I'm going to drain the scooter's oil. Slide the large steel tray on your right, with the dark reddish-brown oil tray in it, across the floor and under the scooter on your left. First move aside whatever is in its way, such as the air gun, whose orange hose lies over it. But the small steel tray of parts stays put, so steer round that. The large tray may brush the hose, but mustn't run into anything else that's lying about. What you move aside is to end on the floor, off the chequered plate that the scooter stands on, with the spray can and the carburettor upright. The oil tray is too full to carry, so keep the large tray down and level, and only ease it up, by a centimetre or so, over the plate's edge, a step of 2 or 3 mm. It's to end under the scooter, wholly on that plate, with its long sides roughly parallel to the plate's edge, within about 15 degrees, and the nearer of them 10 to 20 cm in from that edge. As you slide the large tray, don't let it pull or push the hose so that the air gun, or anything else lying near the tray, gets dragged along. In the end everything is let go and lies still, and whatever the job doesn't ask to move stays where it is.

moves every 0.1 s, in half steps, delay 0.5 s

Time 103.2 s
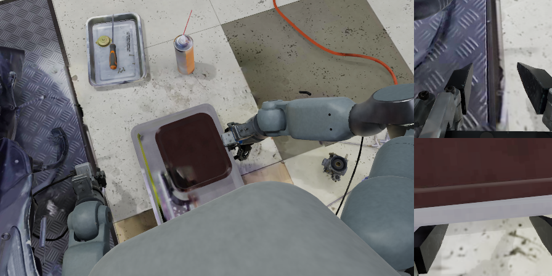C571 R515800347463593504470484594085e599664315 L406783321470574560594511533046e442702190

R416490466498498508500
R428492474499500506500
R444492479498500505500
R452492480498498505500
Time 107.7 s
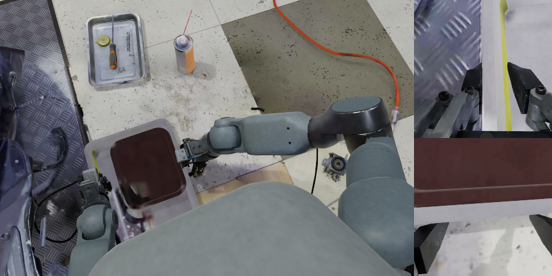C571 R479798333456590500470485594085e583675315 L406798321470574560593511534026e440703195

R497500501 L498474499
R490500498 L492474498
R486500498 L487480499503498499490
R476500495 L479484497503496499490
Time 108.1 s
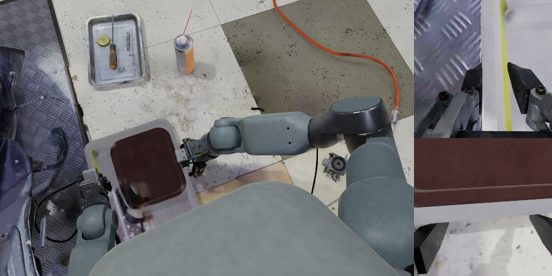C571 R479798333456590500470485594085e583676315 L406798321470574560593511534026e439702195

R470500493 L473486496503494499490e483494494
R463500490 L469486497503494499490e480494495
R462500487 L467484500502494501490
R469500490 L474484504504494502490
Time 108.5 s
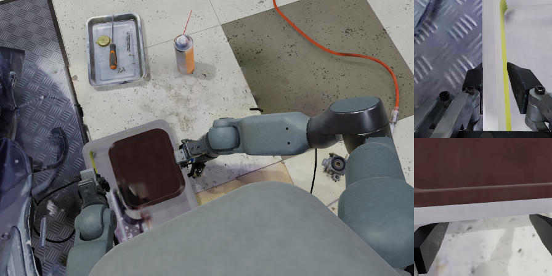C571 R478798332456590500469485594085e582676315 L405796320469575559593512534025e439702194

R473498492 L480484504
R485498495 L490494507504498500528
R490498498 L499504511503500499528
L505506509501500498524
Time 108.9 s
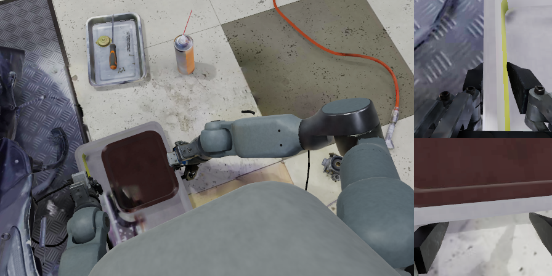C571 R473798330456590500469485594085e578677315 L399795317467575557592512538025e436701192

R504502506 L504506502501500498507
R504502506
R502502505
R502502505
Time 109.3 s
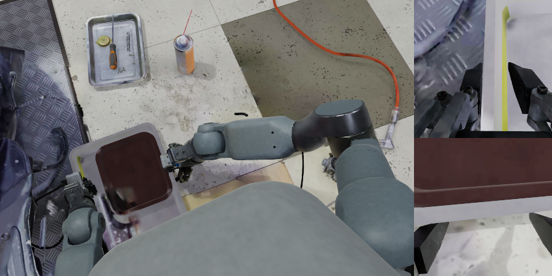C571 R468798328456590500469485594085e575679315 L395794317464574557591512541036e436701192

R504502506
R504502506
R504502506
R502502505
